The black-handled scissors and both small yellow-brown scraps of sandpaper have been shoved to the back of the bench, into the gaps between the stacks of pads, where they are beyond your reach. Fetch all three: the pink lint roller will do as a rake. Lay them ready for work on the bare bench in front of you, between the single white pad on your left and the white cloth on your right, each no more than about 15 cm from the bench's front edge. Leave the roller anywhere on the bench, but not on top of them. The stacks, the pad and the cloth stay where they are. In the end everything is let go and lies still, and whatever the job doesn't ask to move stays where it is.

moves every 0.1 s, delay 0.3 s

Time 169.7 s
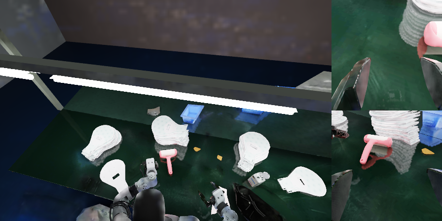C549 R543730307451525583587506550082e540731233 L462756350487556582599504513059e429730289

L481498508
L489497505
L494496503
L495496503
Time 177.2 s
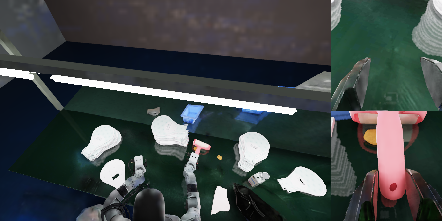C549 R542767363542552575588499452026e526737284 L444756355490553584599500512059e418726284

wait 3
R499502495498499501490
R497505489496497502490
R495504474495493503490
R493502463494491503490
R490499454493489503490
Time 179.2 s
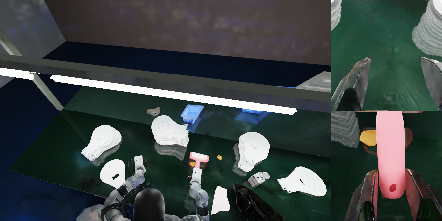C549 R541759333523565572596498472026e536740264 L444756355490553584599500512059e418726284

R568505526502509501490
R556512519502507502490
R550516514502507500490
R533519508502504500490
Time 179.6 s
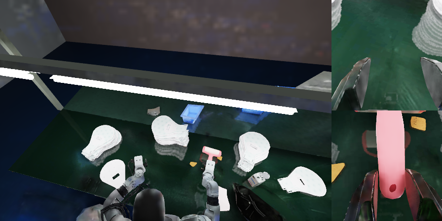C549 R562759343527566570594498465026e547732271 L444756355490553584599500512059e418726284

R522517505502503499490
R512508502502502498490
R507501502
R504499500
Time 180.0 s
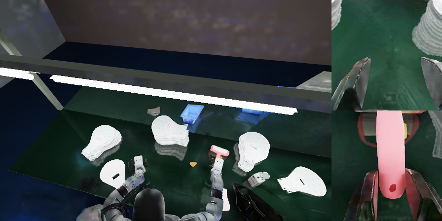C549 R575766348530567568592500460026e549727276 L444756355490553584599500512059e418726284

R504498500
R504498499
R503498499
R503498499
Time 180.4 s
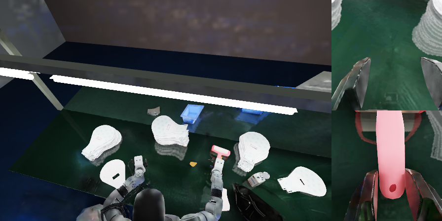C549 R577767349531566568591499459026e549727277 L444756355490553584599500512059e418726284

R503498500
R502498500
R502498500
R501498500
hold
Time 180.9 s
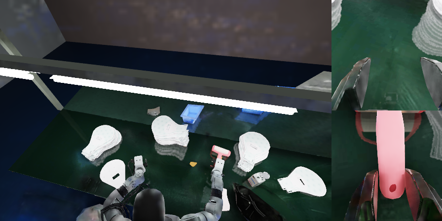C549 R577767348532566568591499459026e549727276 L444756355490553584599500512059e418726284

hold
hold
hold
hold
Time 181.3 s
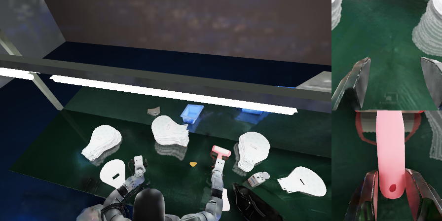C549 R578767348532566569591499459026e549727276 L444756355490553584599500512059e418726284

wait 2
R498505496499500501490
R497510491498499502490
R492508478497498502490
R486507466497497502490
R480505456496497503490
R478503453496496503490
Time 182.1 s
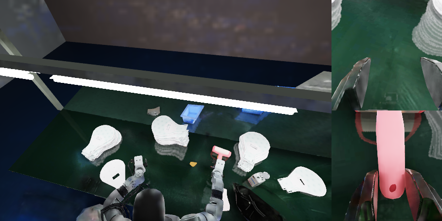C549 R578767346532565569591499459026e549728273 L444756355490553584599500512059e418726284

R478501452496496503490
R479500451497497503490
R480499451498497503490
R482498451498497502490
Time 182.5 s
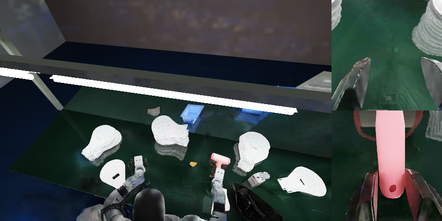C549 R573769331528569567593498462026e550730259 L444756355490553584599500512059e418726284

R485498460498498502490
R487498468
R493486487
R497474502502501500490
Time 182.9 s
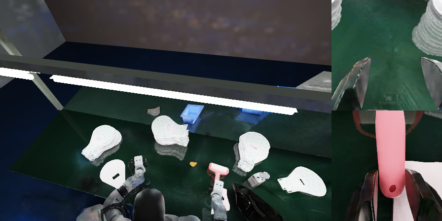C549 R567769313525572565594498466026e548729243 L444756355490553584599500512059e418726284

R497476531503501499490
R494487551503503499490
R493502562502503500490
R492516559499503500490
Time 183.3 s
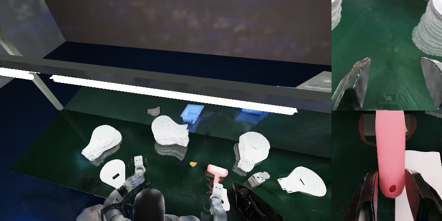C549 R564762311524571567595499468026e548728240 L444756355490553584599500512059e418726284

R495522553499503498490
R496523549500503497490
R498528534499502498490
R497533524499501498490
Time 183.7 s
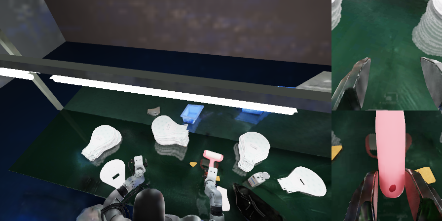C549 R560759335524565572594502467026e548732260 L444756355490553584599500512059e418726284

R499530512
R499523507
R499513502
R498506502
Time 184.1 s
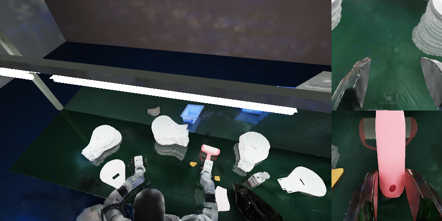C549 R558768348527565571594500465026e545733272 L444756355490553584599500512059e418726284

R497502502
R497502501
R496502501
R496502501
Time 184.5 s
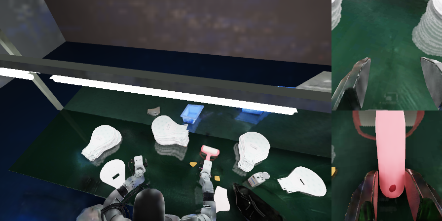C549 R559772349528564571593499464026e543734273 L444756355490553584599500512059e418726284

R497502500
R498502500
hold
hold
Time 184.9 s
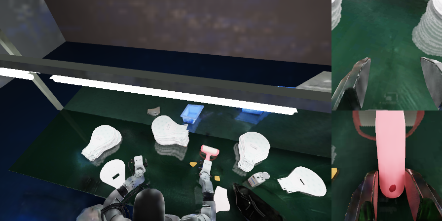C549 R559772349528564572593499465026e543734273 L444756355490553584599500512059e418726284

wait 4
R500501499500500501540
R500500499500500501540
R500500499500500500540
R501499499500500500520
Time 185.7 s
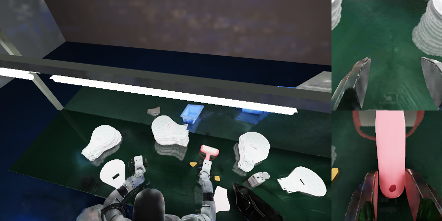C549 R558772349528564572594499465030e543734273 L444756355490553584599500512059e418726284

R500487500501501500505
R500476501501503500500
R488469506502511499500
R476468511503517498500
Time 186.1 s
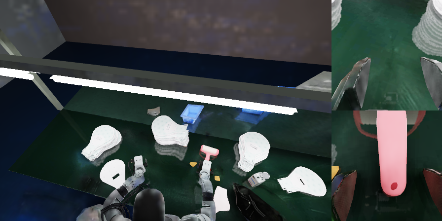C549 R558772349527564572594499465073e542734273 L444756355490553584599500512059e418726284

R461481512503525498500
R457496509502530497500
R463510505500528497500
R473518502499524496500
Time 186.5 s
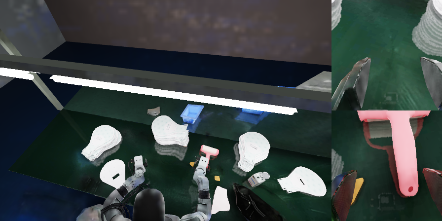C549 R553764351535563570589500455073e539736277 L444756355490553584599500512059e418726284

R485522500499516496500
R491524501500509497500
R497518502501504497500
R496513503
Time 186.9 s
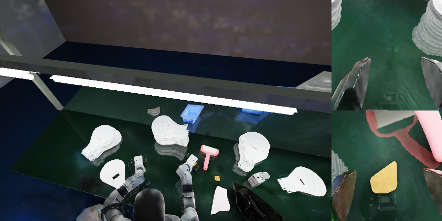C549 R537768353556563553568500427073e519738285 L444756355490553584599500512059e418726284

R496505504
R494504501
R493504500499497500500
R493504500499497500500
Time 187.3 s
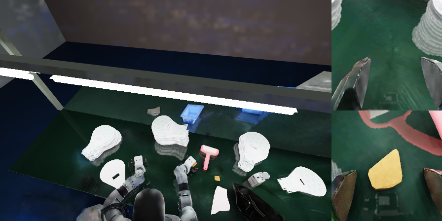C549 R537774353562562548562500421073e516737286 L444756355490553584599500512059e418726284

R493504500498497500500
R493504500498497500500
R493504500498497500500
R493503500499497500500
R494503501498497500460
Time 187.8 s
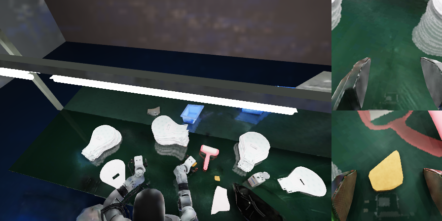C549 R537774354563561549561500421073e515737286 L444756355490553584599500512059e418726284

R494502502498497500460
R495503501498498500460
R496502500499499500460
R497502499499499500465
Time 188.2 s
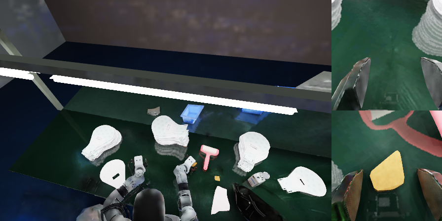C549 R537774354562561549562500422049e515737287 L444756355490553584599500512059e418726284

R497502499499499500465
R494491496499494499465
R491480492499489499490
R482474480500479499490
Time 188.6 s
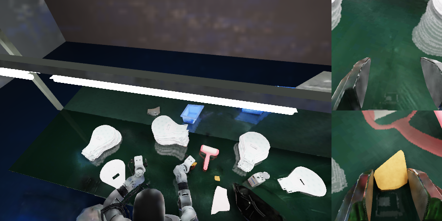C549 R536774355562561550563500422036e515737287 L444756355490553584599500512059e418726284

R473470473503473500490
R461475460504465500490
R453480452505461500490
R451485445505458501490
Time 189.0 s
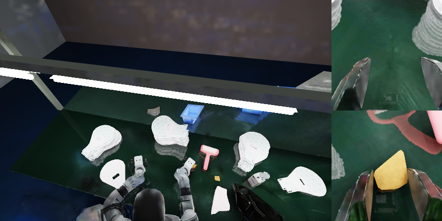C549 R534771348554563555573497432036e519741278 L444756355490553584599500512059e418726284

R450487442505458502490
R455489442505460503490
R459490443505462504490
R467492451505467504490
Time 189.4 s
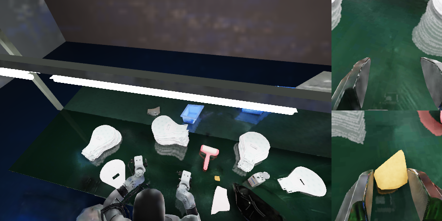C549 R522768328525563574596496471036e529743257 L444756355490553584599500512059e418726284

R471496457505471505490
R478503469505478504490
R483510477504483503490
R490512487503489502490
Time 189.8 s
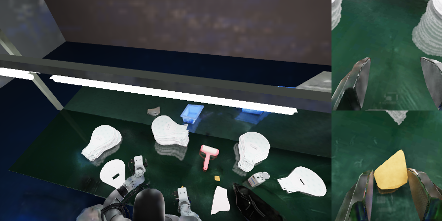C549 R511768307490562578599497515036e543732238 L444756355490553584599500512059e418726284

R495513492501493501490e504496502
R498507496501497501490
R499503497
R499499498
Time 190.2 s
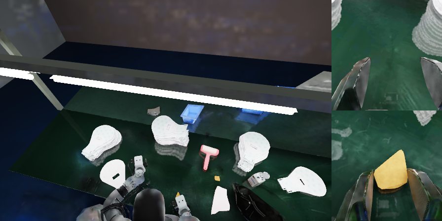C549 R506771300473559576594499534036e547725234 L444756355490553584599500512059e418726284

R500499498
R500499498
R500499498
hold
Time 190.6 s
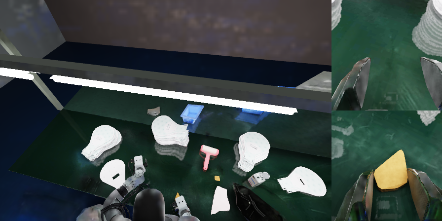C549 R506773300471558576593499536036e547725235 L444756355490553584599500512059e418726284

hold
hold
hold
hold
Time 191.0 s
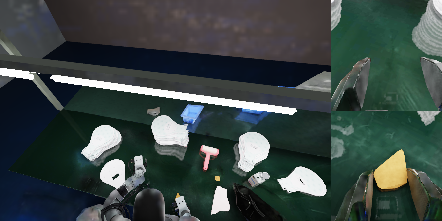C549 R506773299471559576593499536036e547724234 L444756355490553584599500512059e418726284

hold
R500500500500500500534
R500500500500500500534
R500500500500500500528
R500500500500500500508
R504489502500502500500
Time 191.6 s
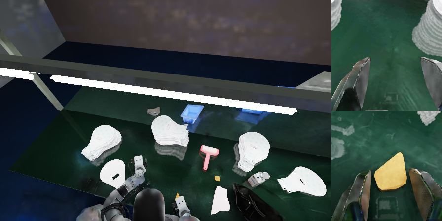C549 R506773299471558576593500536051e547724234 L444756355490553584599500512059e418726284

R509479504500503500500
R528475513499506500500
R544476521499508500500
R559484528500510500500
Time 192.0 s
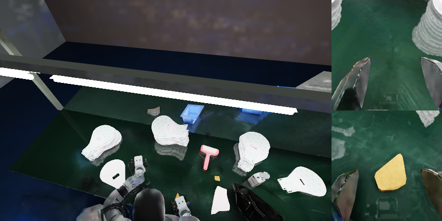C549 R506772299471558576593499536068e548724234 L444756355490553584599500512059e418726284

R565489532501511501500
R571494535501513500500e513485512
R574494535501513500500e512489516
R574495536501513500500
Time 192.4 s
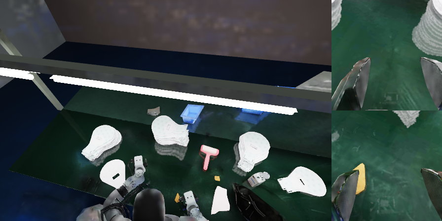C549 R518765304477560576595499530068e553716235 L444756355490553584599500512059e418726284

R575494536502514500500
R572495534501514500500
R570497531500514499500
R561503526500513499500
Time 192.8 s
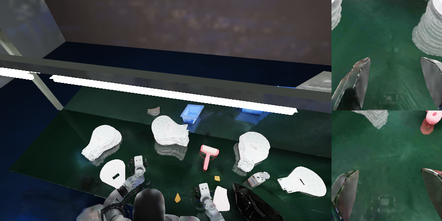C549 R544765316487561578599500516068e557712241 L444756355490553584599500512059e418726284

R554509521500512499500
R540518513500509500500
R531521508500507499500
R520518504500505499500
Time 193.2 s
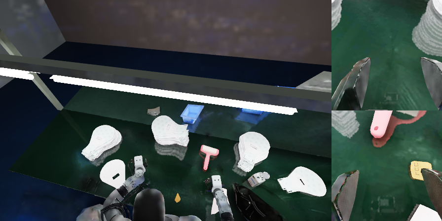C549 R564765326497561579600500503068e559715249 L444756355490553584599500512059e418726284

R514513503500503498500
R510505502
R508501501
R507500499
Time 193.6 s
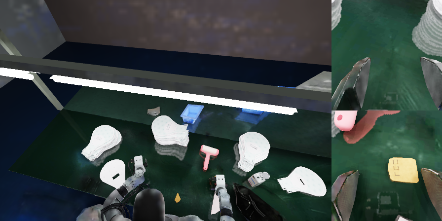C549 R571773329502562579600501498068e557720255 L444756355490553584599500512059e418726284

R507500499
R507500499500503500500
R507500499500503500500
R506500499
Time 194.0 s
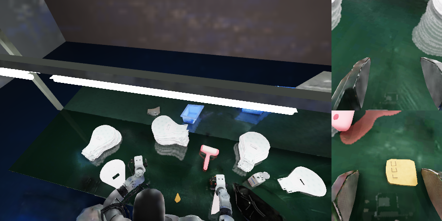C549 R572774330502561579600499498068e557721256 L444756355490553584599500512059e418726284

R504500500
R502500500
hold
hold
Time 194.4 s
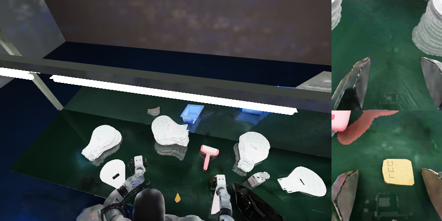C549 R573774329503561579600500497068e557721256 L444756355490553584599500512059e418726284

R504501500500500500460
R507503500500500500460
R504503500500500500460
R501502499499500500465
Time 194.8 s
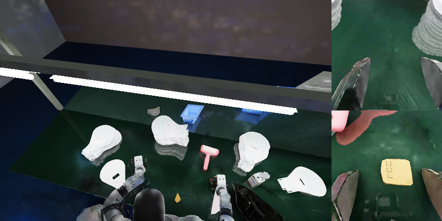C549 R574774330503561579600500496061e557722256 L444756355490553584599500512059e418726284

R499502499499499500467
R499502499499499501467
R494489496499499500467
R490478493
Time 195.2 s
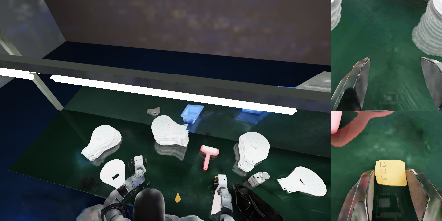C549 R575774330504560580600500496034e557722256 L444756355490553584599500512059e418726284

R467472483
R448469481505498501490
R432474476507497502490
R428480475508497502490
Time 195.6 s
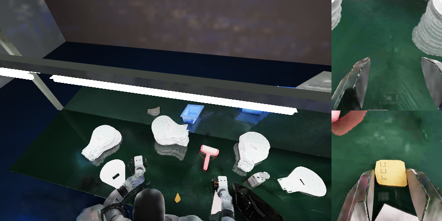C549 R574773324505565576600498494034e557718252 L444756355490553584599500512059e418726284

R429483474508497501490
R430486472507497500490
R437492474506497500490
R443496476505497501490
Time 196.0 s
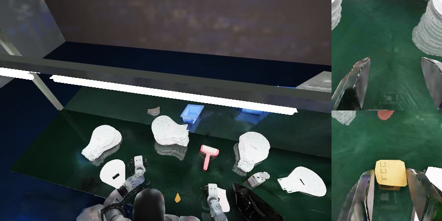C549 R554768312505564577600500494034e555714238 L444756355490553584599500512059e418726284

R455505481504497501490
R464511485503497501490
R476513491502498501490
R485512496502498502490
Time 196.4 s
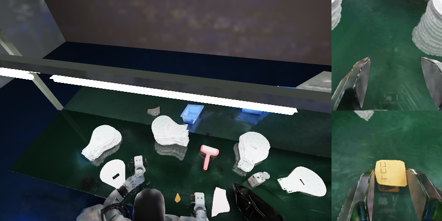C549 R537767303505562579600498495034e550715229 L444756355490553584599500512059e418726284

R490506499502499502490
R492500501502499502490
R492496501502499503490
R493496501502499503490
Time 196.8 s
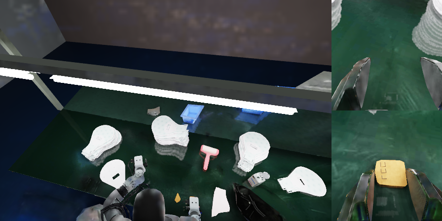C549 R529773298505561579600497496034e545719227 L444756355490553584599500512059e418726284

R493496501502499503490
R494496501502499503490
R495497501
R496497501
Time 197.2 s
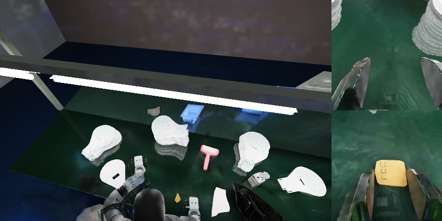C549 R529774298505561579600497496034e545720227 L444756355490553584599500512059e418726284

R497498500
hold
hold
hold
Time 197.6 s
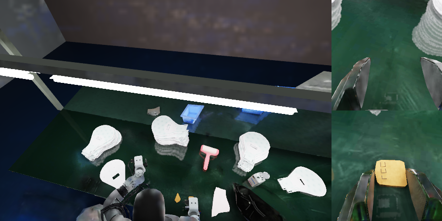C549 R528773299503560580600499497034e545720227 L444756355490553584599500512059e418726284

hold
R500500500500500500532
R501500500500500500532
R500500500500500500526
